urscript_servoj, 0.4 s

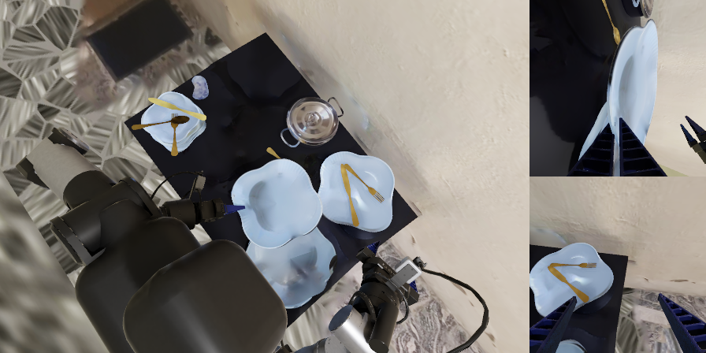R joints -10 -6 -7 -139 -15 88 -92, 433 -217 218, 80 14 -59, 14 -99 -4, 103. L joints 16 66 -65 -130 -83 44 -105, 207 155 97, 82 -35 -44, 38 -23 89, 7. Camera 164 -13 1098, 15 19 -97, 78 -62 0
servoj([-0.1670, -0.1112, -0.1275, -2.4256, -0.2661, 1.5272, -1.6103]) # right
rq_move(0) # right
servoj([0.2781, 1.1562, -1.1327, -2.2611, -1.4459, 0.7680, -1.8283]) # left
rq_move(237) # left

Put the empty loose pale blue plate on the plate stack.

servoj([0.1632, 1.1648, -1.1578, -2.2303, -1.4701, 0.5074, -1.7859]) # left
rq_move(255) # left
